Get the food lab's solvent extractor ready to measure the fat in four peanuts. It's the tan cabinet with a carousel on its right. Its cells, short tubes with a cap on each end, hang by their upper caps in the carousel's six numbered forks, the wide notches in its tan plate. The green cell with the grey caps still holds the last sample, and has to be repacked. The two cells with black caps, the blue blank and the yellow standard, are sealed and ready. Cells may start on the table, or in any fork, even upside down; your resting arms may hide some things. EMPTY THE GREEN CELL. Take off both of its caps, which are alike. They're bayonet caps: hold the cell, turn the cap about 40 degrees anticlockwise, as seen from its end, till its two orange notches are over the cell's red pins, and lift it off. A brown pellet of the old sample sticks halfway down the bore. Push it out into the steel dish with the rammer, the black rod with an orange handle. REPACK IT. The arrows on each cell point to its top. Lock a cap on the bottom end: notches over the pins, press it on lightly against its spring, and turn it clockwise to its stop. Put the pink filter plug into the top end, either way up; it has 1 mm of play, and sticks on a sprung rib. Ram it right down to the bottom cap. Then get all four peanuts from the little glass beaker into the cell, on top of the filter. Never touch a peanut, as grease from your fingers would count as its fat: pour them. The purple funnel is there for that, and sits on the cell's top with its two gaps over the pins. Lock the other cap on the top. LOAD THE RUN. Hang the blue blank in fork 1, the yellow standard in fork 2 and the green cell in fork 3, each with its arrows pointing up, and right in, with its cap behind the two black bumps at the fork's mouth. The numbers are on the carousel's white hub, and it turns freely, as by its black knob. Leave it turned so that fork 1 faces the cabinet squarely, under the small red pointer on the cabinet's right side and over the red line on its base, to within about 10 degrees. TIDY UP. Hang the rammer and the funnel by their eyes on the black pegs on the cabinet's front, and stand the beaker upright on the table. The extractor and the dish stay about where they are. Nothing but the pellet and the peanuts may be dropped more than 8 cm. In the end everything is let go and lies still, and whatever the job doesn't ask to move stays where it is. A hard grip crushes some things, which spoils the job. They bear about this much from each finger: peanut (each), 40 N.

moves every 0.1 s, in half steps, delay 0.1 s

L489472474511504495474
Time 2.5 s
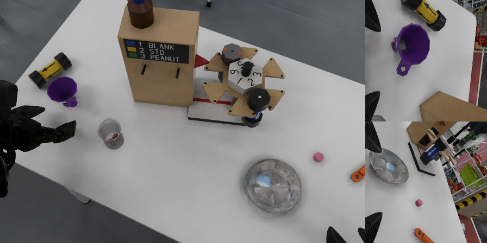C563 R579683289469539587585553506094e535653182 L425697357538566565590490458094e415651232

L477444448522508490474
L499456452524506489477e454466407
L536472471523504492489e456466425
L558482478518506491500
L564488484516506491500
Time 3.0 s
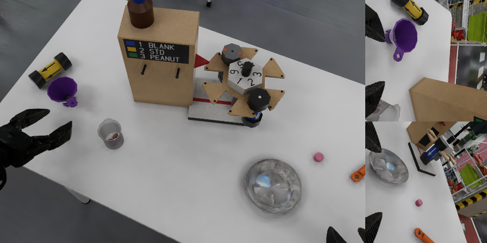C563 R579683289469539587585553506094e535653182 L430686349547547575586491450068e410647218

L570490491516506491500e486484473
L576492489516506491500e486486479
L552496492511504495500
L554496491511506495500
L563490495517504493500e491496496
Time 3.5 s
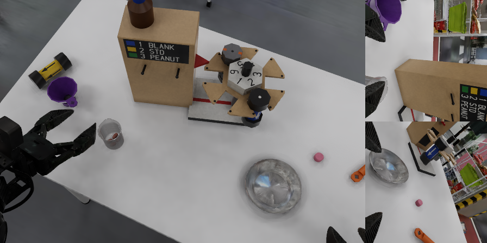C563 R579683289469539587585553506094e535653182 L445682349553532578584494446068e409644213

L575492494516504491500e485496500
L553500490509506495500
L554496493511506495500
L563488497517504493500e492504515
L576488496518504489500e489506522
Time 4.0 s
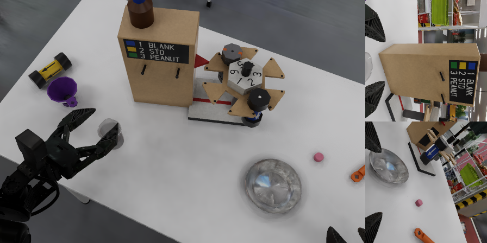C563 R579683289469539587585553506094e535653182 L460679348556517581582497443068e408644214

L556496493511506493500
L555500495507506496500
L563496497512504497500e497510528
L578496495513504494500e497512534
L556502493509504495500
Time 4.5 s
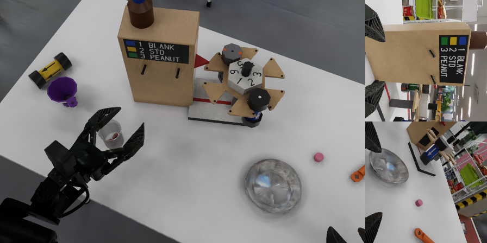C563 R579683289469539587585553506094e535653182 L476677347560505580580500440068e408646219

L555506495505502496500
L563510497503502497500e503512532
L578506497505504496500e502512543
L557506495
L557510495
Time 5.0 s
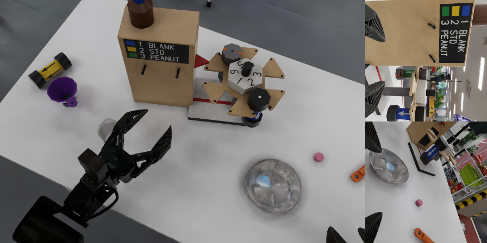C563 R579683289469539587585553506094e535653182 L490679346561500579579501439068e410649226

L563516497e511510534
L576516496e512512544
L554510493
L554510493
L563516497e523510537
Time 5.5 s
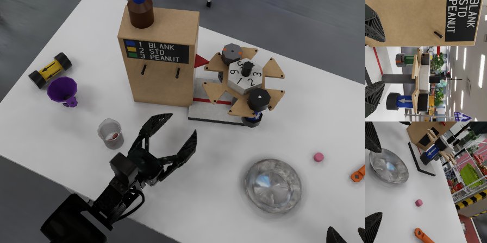C563 R579683289469539587585553506094e535653182 L504683346561501579579501439068e414652233

L578516495e525510547
L555510495
L552512494
L563516497e533506539
L571514495e534506547
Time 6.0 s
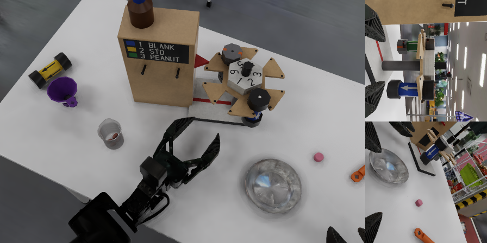C563 R579683289469539587585553506094e535653182 L519687345561501580580500439068e421653240

L555508495
L543510497
L539508498
L532506497e513498538
L527504499e502498543
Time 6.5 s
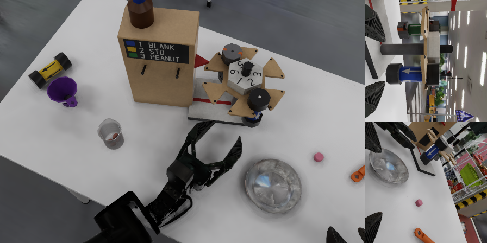C563 R579683289469539587585553506094e535653182 L530689345560501580580499440068e428654247

L524504497
L521504494
L516504498
L516500498e501496533
L515500500e498494538
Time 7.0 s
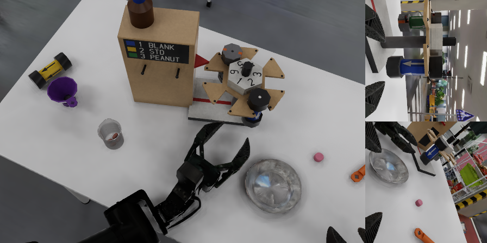C563 R579683289469539587585553506094e535653182 L534690344560501580580499440068e430654253

L518502497
L512502497
L504500499
Le497498513
Le497498513
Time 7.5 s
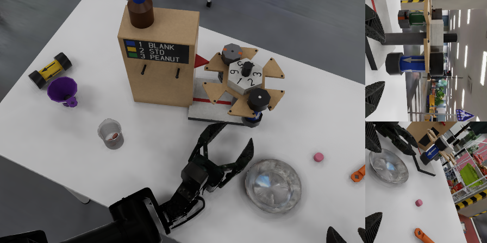C563 R579683289469539587585553506094e535653182 L536691344561501579579500439068e430653257

hold
hold
hold
hold
L516498514501496498500
L528496526501494498500
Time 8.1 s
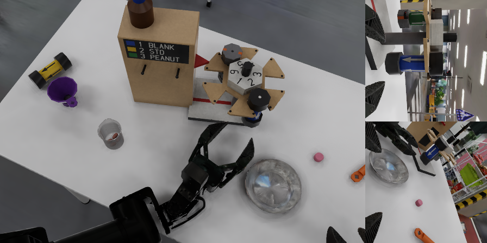C563 R579683289469539587585553506094e535653182 L537691345561500580580500439068e432653259

L533492528
L518494522502496499500e525490530
L514496519e519490532
L516498514
L511500516
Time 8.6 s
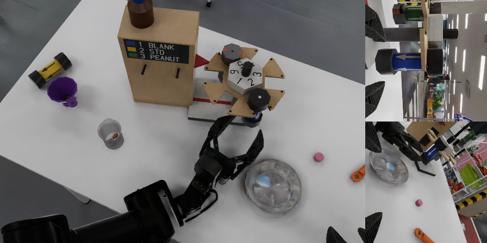C563 R579683289469539587585553506094e535653182 L542690351558499581581500442068e439651264

L511498511
L511496511
L510496514e511490526
L508496514e510488528
L509498510
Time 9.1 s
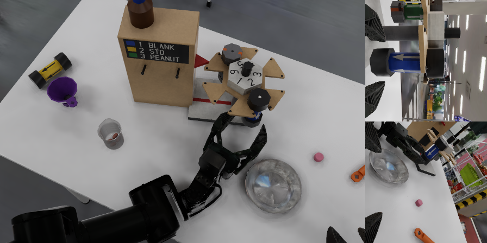C563 R579683289469539587585553506094e535653182 L544690354558499581581500442068e443650267

L505500503500500500470
L504498501500500500470
L502498499500500500476
L502498499500500500489
L500498500500500500489
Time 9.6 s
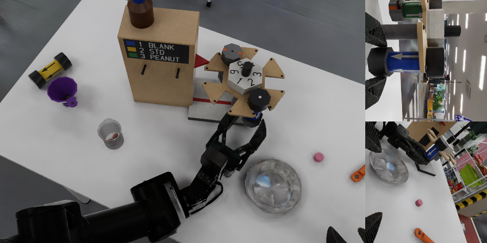C563 R579683289469539587585553506094e535653182 L545690354558499581581500442049e444649269

L500498500500500500489
hold
hold
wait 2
L500492500
L500486500
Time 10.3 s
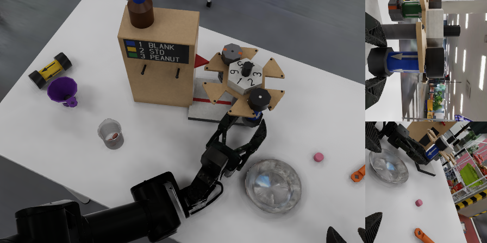C563 R579683289469539587585553506094e535653182 L545690354558499581581500442049e443649268

L510488476
L522496450
L530500436
L532496435e506502492
L505496436506504507490e469502502
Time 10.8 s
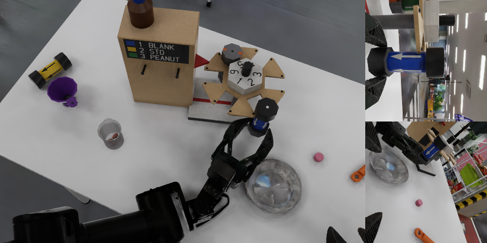C563 R579683289469539587585553506094e535653182 L548688344557500582582500443049e439650266

L482496434512510515490
L469502446510508514490
L459486464512508515490
L448470477517510518490
L445470488517508516490
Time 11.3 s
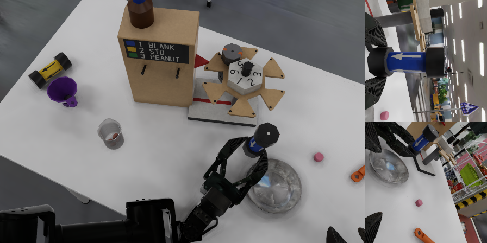C563 R579683289469539587585553506094e535653182 L540685333563499577576519438049e423649268

L435460497517510518490
L419444506521512523490
L406434513524512527490
L410432510525514524490
L416436513523514523490
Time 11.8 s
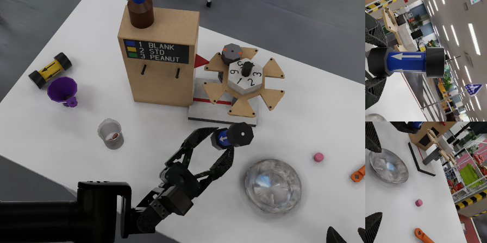C563 R579683289469539587585553506094e535653182 L520673333571499570563545437049e398638276

L419442514523512523490e410424512
L455462508547506543490e449454504
L485488504571500563490
L503490497579500568490
L503492497579502568490
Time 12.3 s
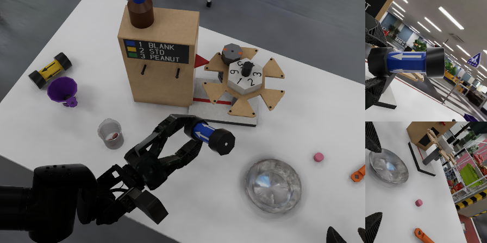C563 R579683289469539587585553506094e535653182 L509666336574500567527592470049e386627280

L507496494579502568490
L507498494579500568490e528516511
L507502494574500565490e528512513
L501502498547500541490
L502500499549502542490
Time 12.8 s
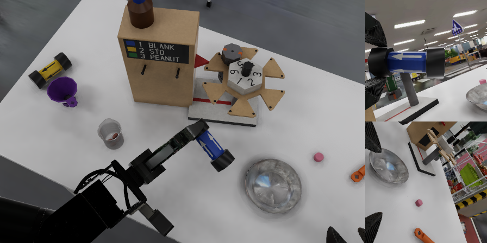C563 R579683289469539587585553506094e535653182 L509666335575500566473592530049e391629284

L501498502538500533490
L501500502546500537490
L502496499537500529490
L499500504551500542490
L502498501571500561490
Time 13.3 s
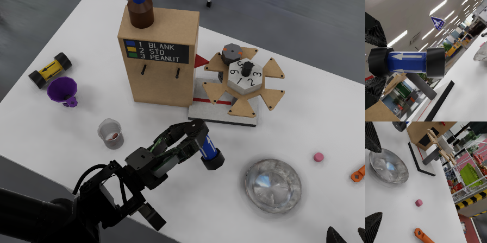C563 R579683289469539587585553506094e535653182 L510666334576500565447557562049e393627288

L496496509584498570490
L513492523555502543490e497484513
L527490532521504515490e508498508
L529490529510502506490
L519492517507502502490
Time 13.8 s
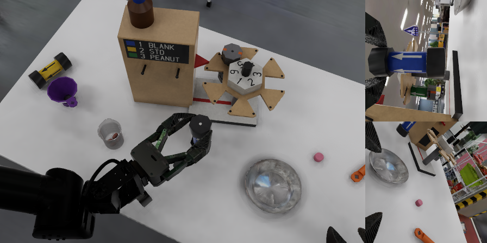C563 R579683289469539587585553506094e535653182 L514667338577501564436508577049e393624292

L516490514506502500490
L517492516505502503490
L517492516505502503490
L514490515
L513494511504500501490
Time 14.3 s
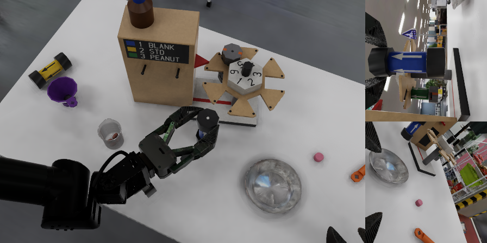C563 R579683289469539587585553506094e535653182 L517666340578501562438503578049e396624293

L514492513506500500490
L512492513504502501490
L511492511504502501490
L507492509
L504494505
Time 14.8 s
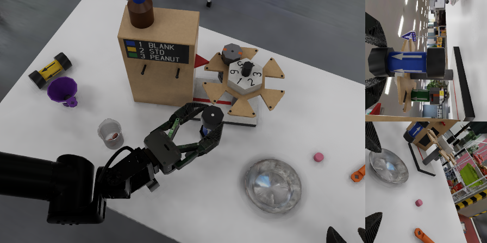C563 R579683289469539587585553506094e535653182 L519666342579500561439500579049e397624294

L502492506
L502492506
L503492503
L501492504
L501494504
L501496502
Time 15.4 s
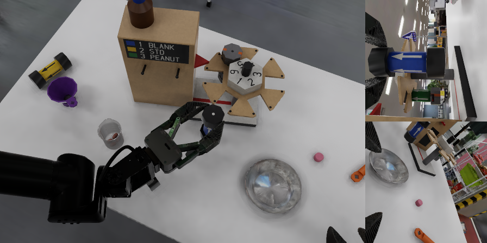C563 R579683289469539587585553506094e535653182 L519666342579500561439500579049e398624295

hold
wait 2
L513496517
L527492536500502500490
L533490545
L531496543
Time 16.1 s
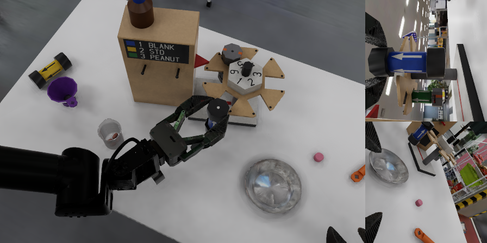C563 R579683289469539587585553506094e535653182 L524664348579499561439500579049e401625296

L529502538
L527502536
L526502518500488500490
L526502497500478500490
L538504479498474501490
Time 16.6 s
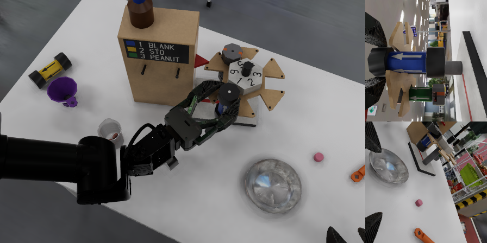C563 R579683289469539587585553506094e535653182 L530665355574499568432499574049e409627297

L538502481498472501490
L527498486499482498490
L523500492499486498490
L518506499500482500490
L524502496500484500490
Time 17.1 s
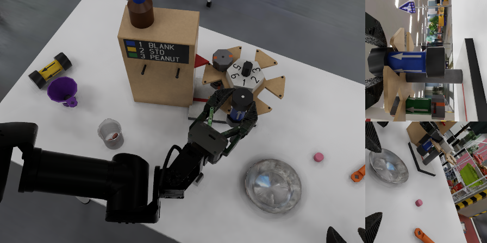C563 R579683289469539587585553506094e535653182 L536664353558499581419500558049e420633295

L519502495498488501490
L512502497498492501490
L510504499500494500490
L511506501501492502490
L513506501501490502490
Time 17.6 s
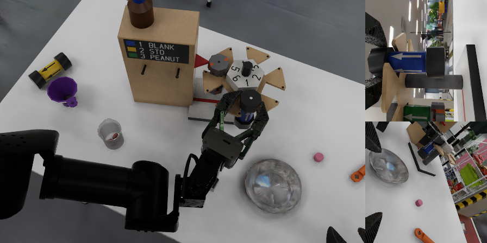C563 R579683289469539587585553506094e535653182 L540665353551499586414500551049e427636293

L511506501500490500490e524516483
L505506503e513512486
L501506502
L498504501
L498504501
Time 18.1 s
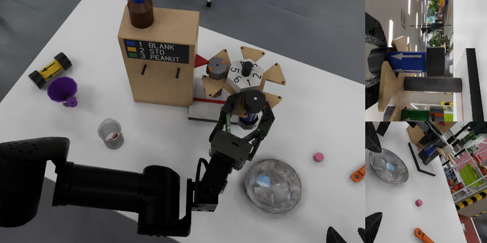C563 R579683289469539587585553506094e535653182 L542665353547499588412500548049e431637291

L496504501
L496504501
L498504501
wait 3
L497500505
L498500509
L498500507
L496500507
L496500507
L496500507
L496500507
L496500507
L496500507
L496500507
L496500507
L496500507
L496500507
L496500507
L496500507
L496500507500500500514
L496500507500500500513
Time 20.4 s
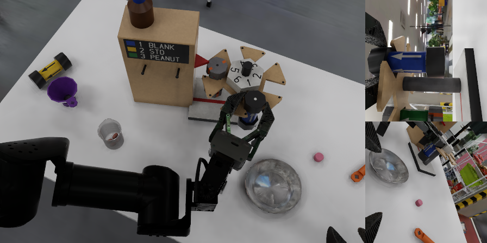C563 R579683289469539587585553506094e535653182 L542666353548499588412500548050e431637291

L496500507501498502511
L495498505501498502505
L497498505
hold
hold
